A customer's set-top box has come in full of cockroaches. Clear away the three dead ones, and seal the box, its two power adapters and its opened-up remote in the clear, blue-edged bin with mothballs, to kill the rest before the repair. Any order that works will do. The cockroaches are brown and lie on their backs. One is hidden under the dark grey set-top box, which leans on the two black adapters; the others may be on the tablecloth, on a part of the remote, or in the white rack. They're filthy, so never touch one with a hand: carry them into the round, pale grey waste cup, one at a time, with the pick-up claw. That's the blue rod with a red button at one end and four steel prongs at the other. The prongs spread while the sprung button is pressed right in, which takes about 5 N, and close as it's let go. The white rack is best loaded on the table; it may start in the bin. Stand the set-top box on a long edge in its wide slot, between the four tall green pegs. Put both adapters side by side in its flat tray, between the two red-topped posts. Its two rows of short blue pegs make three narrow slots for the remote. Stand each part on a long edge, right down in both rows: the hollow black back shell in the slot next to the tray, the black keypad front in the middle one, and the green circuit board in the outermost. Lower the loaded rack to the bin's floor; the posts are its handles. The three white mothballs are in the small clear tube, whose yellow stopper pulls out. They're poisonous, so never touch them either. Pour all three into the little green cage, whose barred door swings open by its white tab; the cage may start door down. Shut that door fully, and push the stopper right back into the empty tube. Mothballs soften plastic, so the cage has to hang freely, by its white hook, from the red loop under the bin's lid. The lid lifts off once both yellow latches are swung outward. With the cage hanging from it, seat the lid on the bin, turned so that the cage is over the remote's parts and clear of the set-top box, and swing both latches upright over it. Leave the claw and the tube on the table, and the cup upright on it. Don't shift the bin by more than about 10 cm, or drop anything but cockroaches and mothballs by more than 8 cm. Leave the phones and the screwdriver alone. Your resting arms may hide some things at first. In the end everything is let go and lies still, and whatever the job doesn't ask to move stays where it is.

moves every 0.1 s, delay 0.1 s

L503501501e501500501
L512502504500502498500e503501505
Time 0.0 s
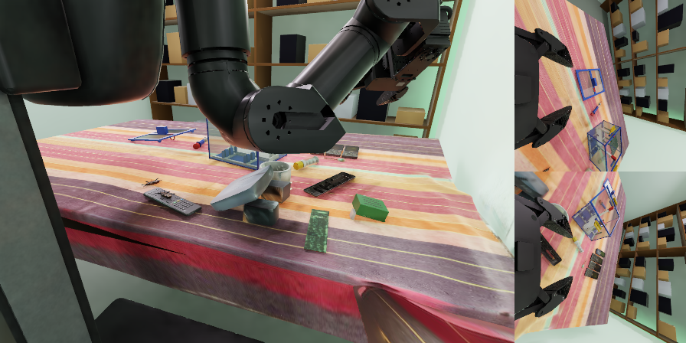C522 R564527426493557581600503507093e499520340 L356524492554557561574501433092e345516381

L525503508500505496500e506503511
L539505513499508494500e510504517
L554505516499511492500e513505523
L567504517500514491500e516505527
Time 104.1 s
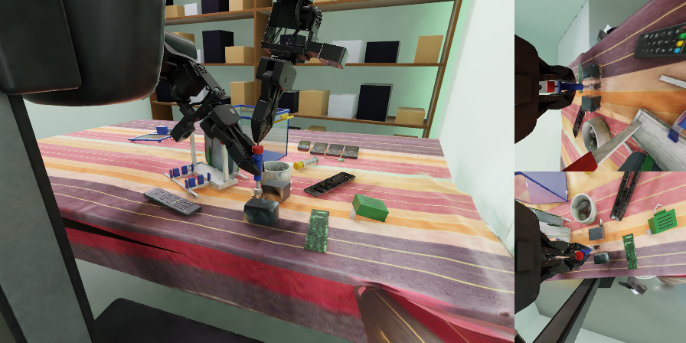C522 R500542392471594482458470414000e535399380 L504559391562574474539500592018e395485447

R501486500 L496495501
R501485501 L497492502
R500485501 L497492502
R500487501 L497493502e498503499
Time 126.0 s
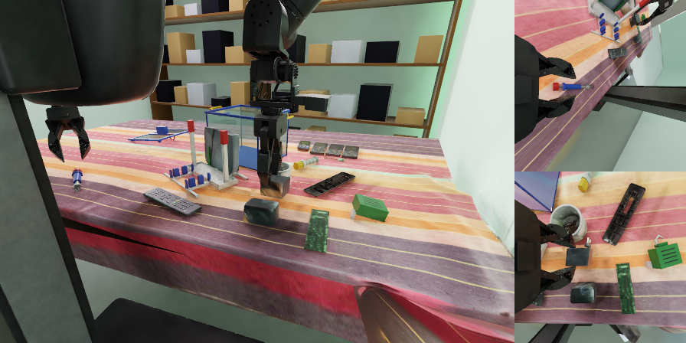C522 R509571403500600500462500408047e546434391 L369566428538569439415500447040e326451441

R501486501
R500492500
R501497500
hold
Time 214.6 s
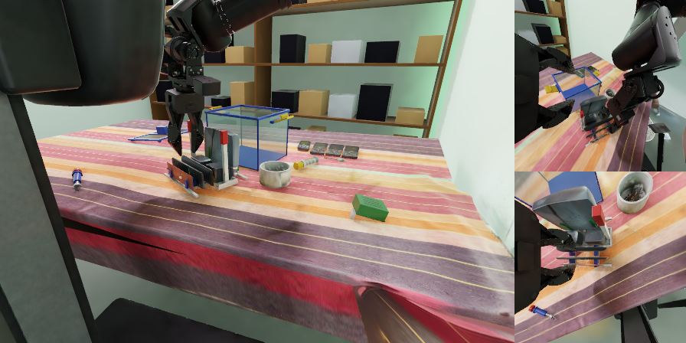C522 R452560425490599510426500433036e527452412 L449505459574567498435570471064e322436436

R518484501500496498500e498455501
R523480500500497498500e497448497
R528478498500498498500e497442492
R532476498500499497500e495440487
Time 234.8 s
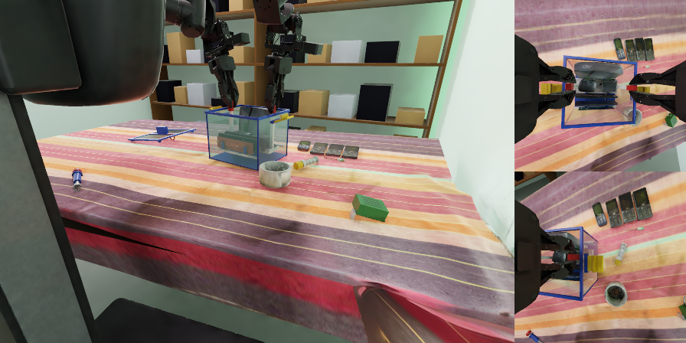C522 R513540474490599506445500417016e529423406 L478539497524596484445500417016e398453456

R499508499 L500507499
R499507499 L501507499e501510499
R500507499 L501507499e501511498
R500505498 L501505498
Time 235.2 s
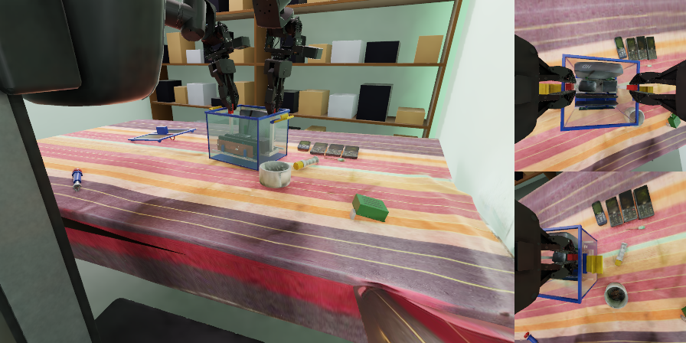C522 R513543474490599507445500417016e529424407 L478542498524596484444500417016e399456456

R499504499 L500504499
R499505499 L500504499
R499506499 L500506500
R499506499 L501506500
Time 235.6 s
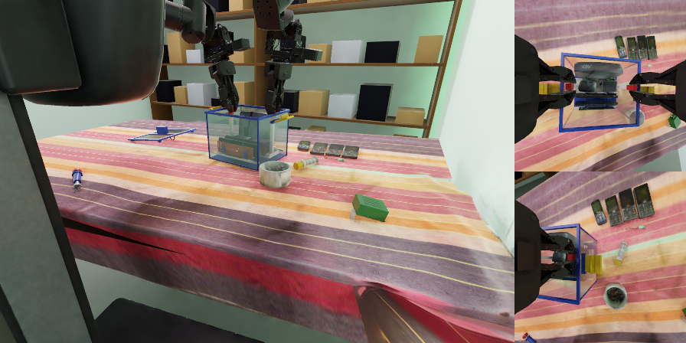C522 R513544474490599506445500417016e529425407 L478543497524596483444500417016e399457455

R499506499 L500506500
R499506499 L500506499
R499506499 L500506499
R499506499 L500506500
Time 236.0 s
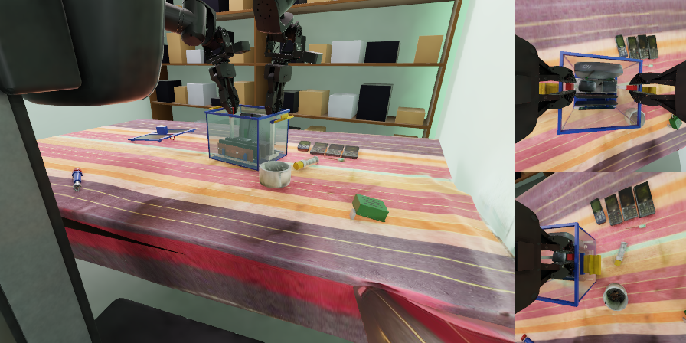C522 R513546474490599506445500417016e529426407 L478545497524596483445500417016e399458455

R499506499 L500506500
R499504499 L500504499
R499503499 L500503499
R499502499 L500502499
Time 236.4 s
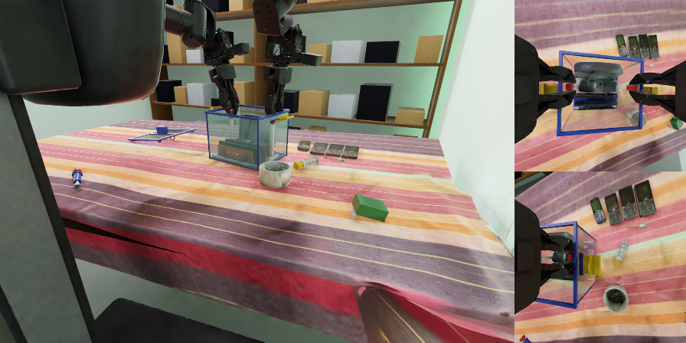C522 R513547474490599506444500417016e529427408 L478546498524596484445500417016e400459455

R499502499 L500502499
R499502499
R499502499 L500502499
R499501499 L500501499
R499501499 L500501499
R499501499 L500501499
R499501499 L500501499
R499501499 L500501499
R499501499
hold
R499501499500500501514 L500501499500500500514
R499501499500500501513 L500501499500500500513
R500501499500500500511 L500501499500500500511
L500500500500500500505
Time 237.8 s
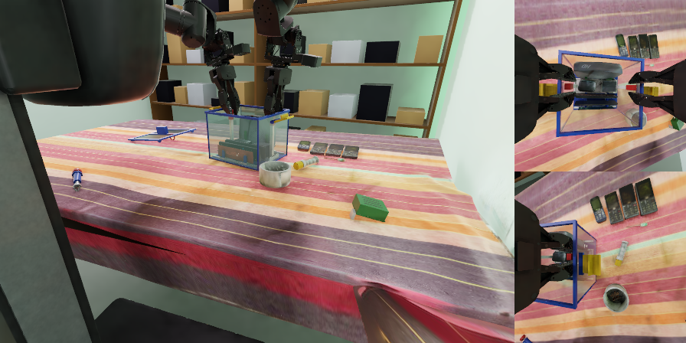C522 R512548474489599506445499417025e529427408 L478546497524596484444500417025e400459455

hold
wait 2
R500493500 L499495500
R500487500 L499489500
R501483501 L499485500
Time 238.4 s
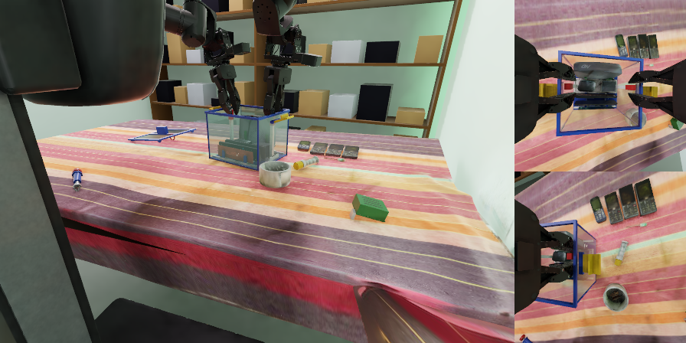C522 R512547473490599506445499417027e529426408 L478545497524596484444500417028e399458455

R501483501 L500484501
R500483501 L500484500
R500483501 L500484500
R500487502 L499488501
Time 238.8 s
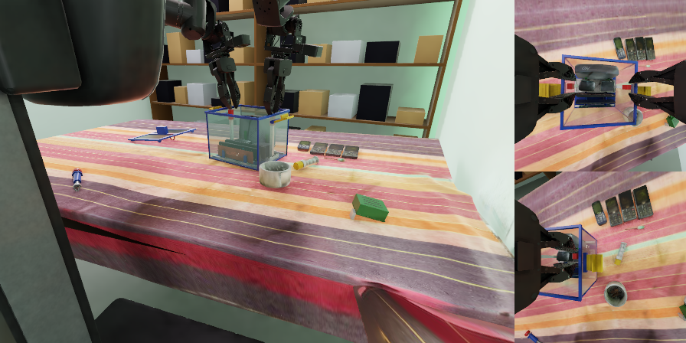C522 R512540473490599506445499417027e529423406 L478539497524596484444500417028e398455456

R500487502501500500540 L499488501500500500508
R500486500500500501540 L499486500500500500508
R500487501500501501540 L500488500500500500506
R501493502501501500525 L500494500
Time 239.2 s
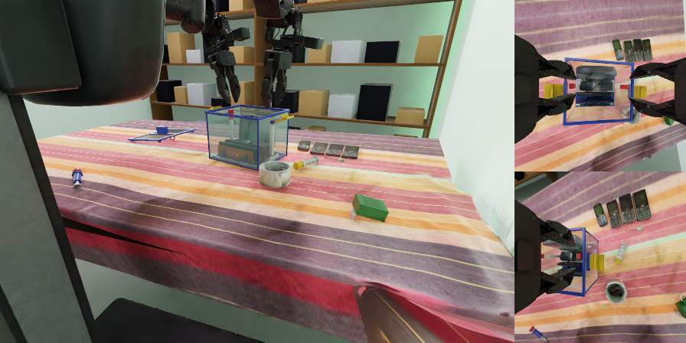C522 R512536473489599506445499417061e529420405 L478535497524596484444500417034e397453456

R500497502501500500513
R500498501500500500506
hold
R500499502
